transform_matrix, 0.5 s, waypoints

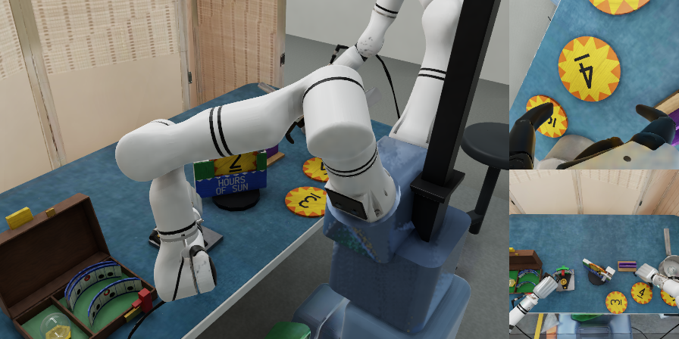R 358 -299 106, -26 -18 -95, 75 58 -32, 98, tips -1 72 143, -9 155 156, -18 81 95, -35 85 84, -51 84 72. L 385 227 117, 61 7 -79, 36 -91 21, 49, tips 3 86 132, 20 128 159, 26 76 99, 42 76 86, 54 81 69. Camera -267 719 762, 53 -65 -55, -77 -63 0
right matrix: -0.604 0.754 -0.259 0.358 0.797 0.575 -0.184 -0.299 0.011 -0.318 -0.948 0.106; gripper: 0.098; thumb: -0.001 0.072 0.143; index: -0.009 0.155 0.156; middle: -0.018 0.081 0.095; ring: -0.035 0.085 0.084; little: -0.051 0.084 0.072
left matrix: 0.701 0.365 0.613 0.385 0.413 -0.908 0.068 0.227 0.581 0.205 -0.787 0.117; gripper: 0.049; thumb: 0.003 0.086 0.132; index: 0.020 0.128 0.159; middle: 0.026 0.076 0.099; ring: 0.042 0.076 0.086; little: 0.054 0.081 0.069

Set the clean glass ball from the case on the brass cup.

right matrix: -0.579 0.775 -0.254 0.343 0.815 0.562 -0.143 -0.319 0.032 -0.289 -0.957 0.059; gripper: 0.103; index: -0.009 0.154 0.156
left matrix: 0.404 0.844 0.352 0.381 0.844 -0.493 0.212 0.386 0.353 0.212 -0.912 0.106; gripper: 0.074; thumb: 0.003 0.081 0.136; index: 0.019 0.137 0.160
